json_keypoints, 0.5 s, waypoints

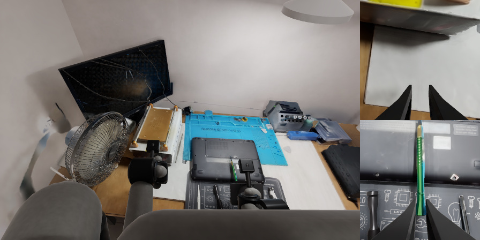R 343 -152 57, 61 -1 -79, 0 -100 1, 12. L 384 152 75, 44 1 -90, 0 -100 -1, 20. Base. Camera 65 59 690, 70 0 -72, 0 -100 0
{"right": {"points": [269.6, -151.0, 151.4, 343.3, -136.6, 56.5, 343.2, -168.3, 56.9]}, "left": {"points": [332.0, 151.4, 182.5, 384.5, 132.6, 74.5, 384.4, 172.1, 74.8]}, "base": [0.0, 0.0, 0.000]}

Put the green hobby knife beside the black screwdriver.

{"right": {"points": [269.7, -151.0, 151.5, 343.3, -142.5, 56.6, 343.2, -162.5, 56.8]}, "left": {"points": [332.0, 151.4, 182.4, 384.6, 132.4, 74.4, 384.4, 172.5, 74.7]}, "base": [-24.2, 0.3, 0.001]}
